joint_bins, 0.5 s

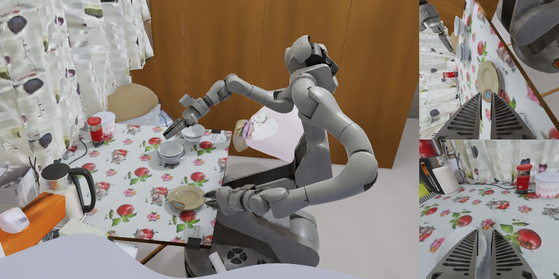R joints -75 -19 1 -126 25 -63 15, 579 -116 98, 72 46 -53, 42 -88 -20, 28. L joints 143 46 -47 -118 46 -42 -4, 326 305 100, 65 -54 -54, -41 35 -84, 20. Camera 147 1563 1251, 11 -82 -56, -99 -13 0

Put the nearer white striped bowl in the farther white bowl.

109 96 163 133 140 145 172 64 128 128 128 128 128 128 128 46
